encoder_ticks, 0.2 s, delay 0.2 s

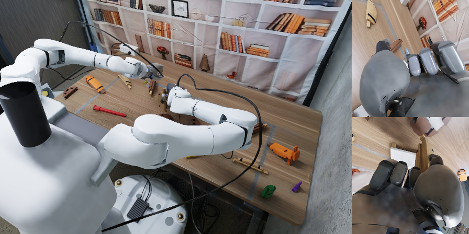R joints 17 -51 -99 -124 13 -43 -4, 535 20 140, -1 28 -96, -100 -2 0, 33, tips -61 -143 232, -61 -190 232, -28 -136 138, -7 -141 132, 7 -152 120. L joints -22 49 98 -111 74 -6 -52, 631 184 184, 48 78 -40, 82 -56 -11, 47, tips -69 139 222, -69 197 222, -32 148 126, -15 158 120, 5 162 111. Camera -231 -439 965, 60 31 -73, 46 -89 0
2244,1466,916,635,2191,1557,2004,33,-61,-143,232,-61,-190,232,-28,-136,138,-7,-141,132,7,-152,120,1796,2604,3164,786,2890,1978,1455,47,-69,139,222,-69,197,222,-32,148,126,-15,158,120,5,162,111

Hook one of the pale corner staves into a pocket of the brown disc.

2220,1488,888,606,2166,1522,1972,0,-61,-142,232,-61,-190,232,-28,-136,138,-7,-141,132,7,-152,120,1801,2627,3116,797,2781,2006,1487,50,-69,139,222,-69,196,222,-32,148,126,-15,158,120,5,162,111
